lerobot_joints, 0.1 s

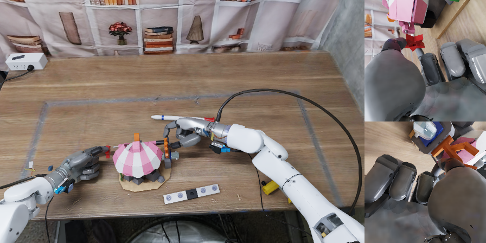R joints -41 -35 -33 -86 -6 17 31, 494 10 85, -31 73 -61, -95 -27 15, 0, tips -40 -160 226, -41 -165 226, -14 -138 140, 5 -143 133, 21 -150 124. L joints 73 35 -5 -106 -41 36 -14, 490 205 77, 22 -98 1, 43 9 -90, 20, tips -64 153 219, -63 182 219, -32 150 130, -10 154 129, 2 168 110. Camera 34 -9 875, 57 -4 -82, -7 -100 0
{"right_j1.pos": -40.9, "right_j2.pos": -35.1, "right_j3.pos": -32.6, "right_j4.pos": -85.8, "right_j5.pos": -6.0, "right_j6.pos": 16.9, "right_j7.pos": 31.5, "right_grip.pos": 0, "right_thumb_x.pos": -39.8, "right_thumb_y.pos": -159.6, "right_thumb_z.pos": 226.2, "right_index_x.pos": -40.5, "right_index_y.pos": -164.6, "right_index_z.pos": 225.6, "right_middle_x.pos": -14.1, "right_middle_y.pos": -137.9, "right_middle_z.pos": 139.7, "right_ring_x.pos": 5.0, "right_ring_y.pos": -143.2, "right_ring_z.pos": 132.9, "right_little_x.pos": 20.5, "right_little_y.pos": -149.8, "right_little_z.pos": 123.6, "left_j1.pos": 72.7, "left_j2.pos": 35.0, "left_j3.pos": -5.0, "left_j4.pos": -105.7, "left_j5.pos": -41.4, "left_j6.pos": 36.0, "left_j7.pos": -13.9, "left_grip.pos": 21, "left_thumb_x.pos": -63.6, "left_thumb_y.pos": 152.8, "left_thumb_z.pos": 219.0, "left_index_x.pos": -63.2, "left_index_y.pos": 182.5, "left_index_z.pos": 219.2, "left_middle_x.pos": -32.1, "left_middle_y.pos": 149.6, "left_middle_z.pos": 130.2, "left_ring_x.pos": -9.6, "left_ring_y.pos": 153.8, "left_ring_z.pos": 128.5, "left_little_x.pos": 2.5, "left_little_y.pos": 167.8, "left_little_z.pos": 110.4}

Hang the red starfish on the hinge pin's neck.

{"right_j1.pos": -40.9, "right_j2.pos": -35.1, "right_j3.pos": -32.6, "right_j4.pos": -85.8, "right_j5.pos": -6.0, "right_j6.pos": 16.9, "right_j7.pos": 31.5, "right_grip.pos": 0, "right_thumb_x.pos": -39.9, "right_thumb_y.pos": -159.4, "right_thumb_z.pos": 226.3, "right_index_x.pos": -40.5, "right_index_y.pos": -164.6, "right_index_z.pos": 225.6, "right_middle_x.pos": -14.1, "right_middle_y.pos": -137.9, "right_middle_z.pos": 139.7, "right_ring_x.pos": 5.0, "right_ring_y.pos": -143.1, "right_ring_z.pos": 133.0, "right_little_x.pos": 20.5, "right_little_y.pos": -149.8, "right_little_z.pos": 123.6, "left_j1.pos": 71.7, "left_j2.pos": 32.7, "left_j3.pos": -5.8, "left_j4.pos": -105.4, "left_j5.pos": -44.1, "left_j6.pos": 38.5, "left_j7.pos": -12.1, "left_grip.pos": 13, "left_thumb_x.pos": -63.6, "left_thumb_y.pos": 152.8, "left_thumb_z.pos": 219.0, "left_index_x.pos": -63.1, "left_index_y.pos": 182.5, "left_index_z.pos": 219.2, "left_middle_x.pos": -32.2, "left_middle_y.pos": 149.7, "left_middle_z.pos": 130.0, "left_ring_x.pos": -9.6, "left_ring_y.pos": 153.8, "left_ring_z.pos": 128.5, "left_little_x.pos": 2.5, "left_little_y.pos": 167.8, "left_little_z.pos": 110.4}
